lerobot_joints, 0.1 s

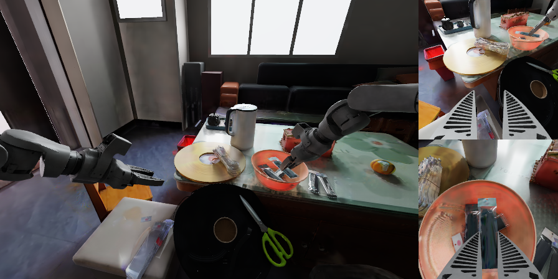R joints 69 -61 -130 -90 114 -47 -10, 644 -319 80, 46 14 -88, 27 -96 -1, 32. L joints 65 71 -30 -130 -69 61 -23, 495 215 142, 56 -52 -65, -69 -73 0, 56. Base. Camera 31 23 531, 89 0 -45, 0 -100 0
{"right_j1.pos": 69.4, "right_j2.pos": -60.9, "right_j3.pos": -130.4, "right_j4.pos": -90.0, "right_j5.pos": 113.5, "right_j6.pos": -46.6, "right_j7.pos": -9.8, "right_grip.pos": 27, "left_j1.pos": 64.6, "left_j2.pos": 71.1, "left_j3.pos": -29.7, "left_j4.pos": -130.1, "left_j5.pos": -68.8, "left_j6.pos": 61.0, "left_j7.pos": -22.5, "left_grip.pos": 47, "forward.pos": 0.0, "left.pos": 0.0, "turn_left.pos": 0.0}

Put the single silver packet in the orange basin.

{"right_j1.pos": 67.2, "right_j2.pos": -60.8, "right_j3.pos": -130.8, "right_j4.pos": -90.0, "right_j5.pos": 112.7, "right_j6.pos": -44.3, "right_j7.pos": -9.6, "right_grip.pos": 0, "left_j1.pos": 64.6, "left_j2.pos": 71.1, "left_j3.pos": -29.7, "left_j4.pos": -130.1, "left_j5.pos": -68.8, "left_j6.pos": 61.0, "left_j7.pos": -22.5, "left_grip.pos": 48, "forward.pos": 0.0, "left.pos": 0.0, "turn_left.pos": 0.0}
